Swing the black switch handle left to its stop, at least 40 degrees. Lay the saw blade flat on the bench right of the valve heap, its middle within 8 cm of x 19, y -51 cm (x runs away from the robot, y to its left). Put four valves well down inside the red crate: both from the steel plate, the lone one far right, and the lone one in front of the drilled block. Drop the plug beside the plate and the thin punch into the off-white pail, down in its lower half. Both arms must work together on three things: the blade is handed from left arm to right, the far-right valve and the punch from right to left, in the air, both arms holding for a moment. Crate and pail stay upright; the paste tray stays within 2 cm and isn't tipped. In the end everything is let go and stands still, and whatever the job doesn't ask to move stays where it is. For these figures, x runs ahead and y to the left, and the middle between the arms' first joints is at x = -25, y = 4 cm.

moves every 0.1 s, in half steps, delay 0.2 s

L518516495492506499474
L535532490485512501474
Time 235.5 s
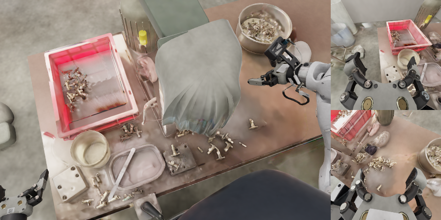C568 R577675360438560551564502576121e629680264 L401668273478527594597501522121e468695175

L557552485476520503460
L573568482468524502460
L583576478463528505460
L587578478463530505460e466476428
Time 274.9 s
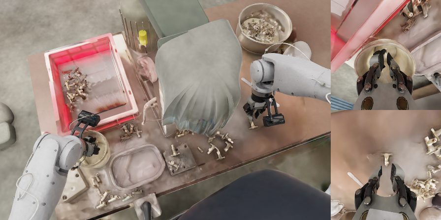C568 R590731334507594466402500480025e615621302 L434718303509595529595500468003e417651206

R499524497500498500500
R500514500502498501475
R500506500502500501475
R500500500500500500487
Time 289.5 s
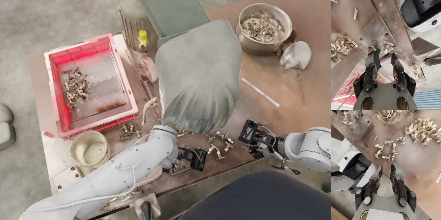C568 R569706302449582526547501588022e659635235 L508720288515599501474505403028e439643237

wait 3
L503512497
L507524492
L508530490
L507528492e506494506
L504526495e506486508
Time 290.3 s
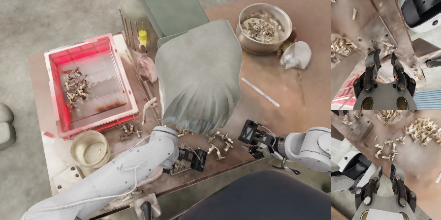C568 R569706302449582526547501588022e659635235 L508723288515599502474505403028e439644238

L496524499
L498514499499500502472
L501506498499500502472
L500502500500500500485
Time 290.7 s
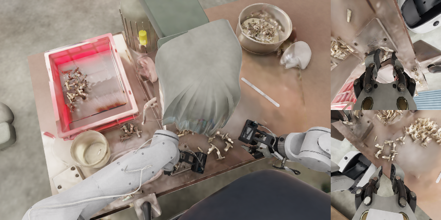C568 R569706302449582526547501588022e659635235 L509727287515599501475505403016e440643238

L498502499500500500490
L498502499500500500490
L498502499500500500490
hold
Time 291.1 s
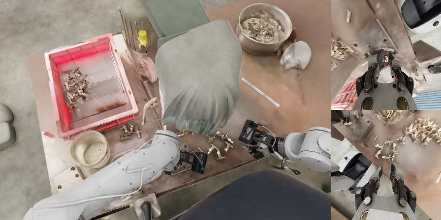C568 R569706302449582526547501588022e659635235 L509727287515599501475505403011e439642238

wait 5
L496476499
L494452498
L482432505506492496490
L468428507511486493490
L443418507514474490490e429450447
L429410504518466485490e415452424
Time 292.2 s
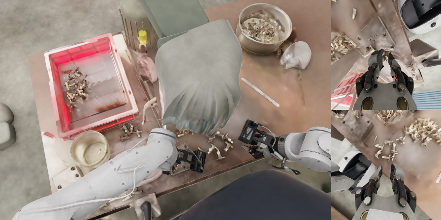C568 R569706302449582526547501588022e659635235 L505716287517598505480508402011e433637234

L419412510519464485490
L425420510518464485490
L427432525516462484490
L425440537515458486490
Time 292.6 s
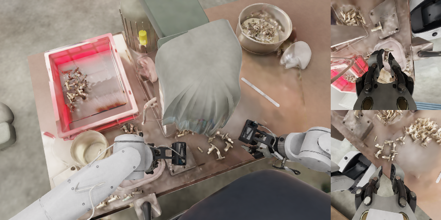C568 R569706302449582526547501588022e659635235 L489700289524595522508520402011e420630221

L423452549513454487490
L425460558511454487490
L421472569506450487490e496518486
L423480574504448487490e502524501
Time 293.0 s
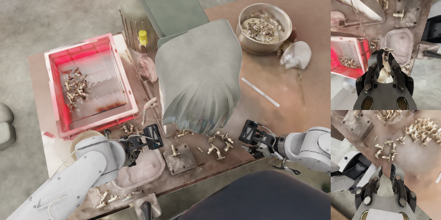C568 R569706302449582526547501588022e659635235 L473690298523590538541526413011e414629211

L430490578505450485490
L432496581504450487490
L432502581502450488490
L433506577502450488490
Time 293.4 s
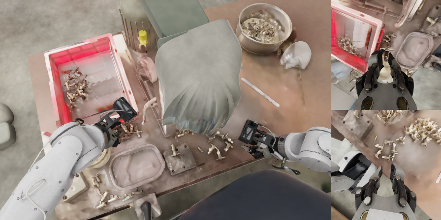C568 R569706302449582526547501588022e659635235 L456688314514587548573523436011e415632212

L433514571502450486490e525530533
L435520565503450484490e525534533
L438532554505450485490
L440536548504452487490
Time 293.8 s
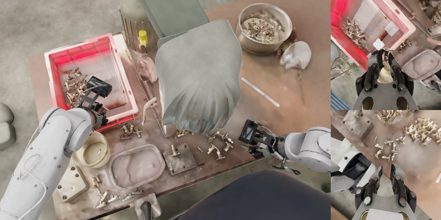C568 R569706302449582526547501588022e659635235 L441691329503585552593516468011e419636218

L446550531504456487490
L449558521506456487490
L453572514504460489490
L457576517504462489490
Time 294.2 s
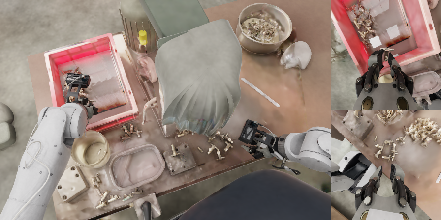C568 R569706302449582526547501588022e659635235 L428700336492583555600508503011e423643223

L466572521503472490490e536546520
L477566524502484492490e540540526
L488564530502490494490
L488562532501494498490
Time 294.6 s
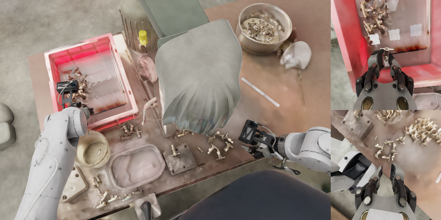C568 R569706302449582526547501588022e659635235 L420715340486582555597502522011e430650227

L493554529
L494546525
L497522516
L499502508
